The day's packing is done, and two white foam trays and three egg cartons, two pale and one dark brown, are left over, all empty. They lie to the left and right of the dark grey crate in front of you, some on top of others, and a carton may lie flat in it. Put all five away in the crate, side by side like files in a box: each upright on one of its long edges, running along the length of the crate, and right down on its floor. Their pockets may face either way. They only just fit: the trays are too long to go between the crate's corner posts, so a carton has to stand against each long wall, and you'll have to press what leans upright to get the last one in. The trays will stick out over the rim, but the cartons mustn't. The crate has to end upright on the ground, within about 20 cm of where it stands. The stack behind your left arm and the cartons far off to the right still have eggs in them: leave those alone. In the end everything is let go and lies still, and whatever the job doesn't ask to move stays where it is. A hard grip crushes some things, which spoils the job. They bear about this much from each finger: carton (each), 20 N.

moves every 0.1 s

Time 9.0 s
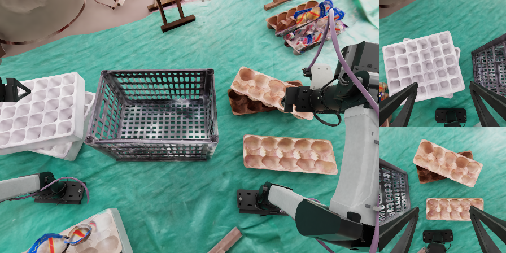C567 R579625318502590544600502492090 L356622329504587549600500492090

R503507496499508501500
R506515492499515502500
R508520488499522503495
R509518487500526502495
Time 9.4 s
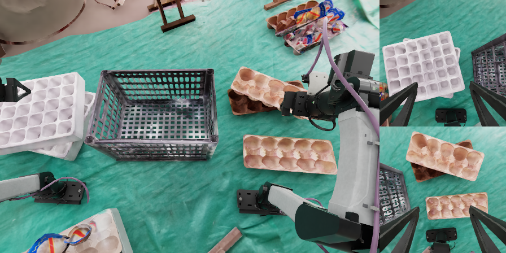C567 R579631316504592540598504483088 L356622329504587549600500492090

R510514489501528502494
R510515490501528502494
R510516490501528502494
R510517489501529502495
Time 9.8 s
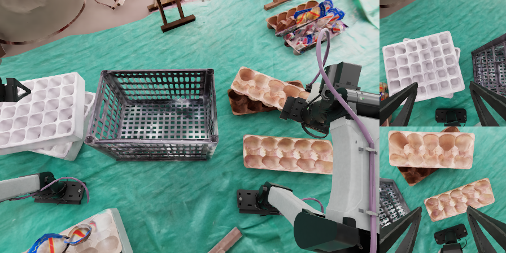C567 R582639311513593535589505455079 L356622329504587549600500492090

R510517489501529502494
R509518488501529502495
R509519488500529501494
R509520487500529501500
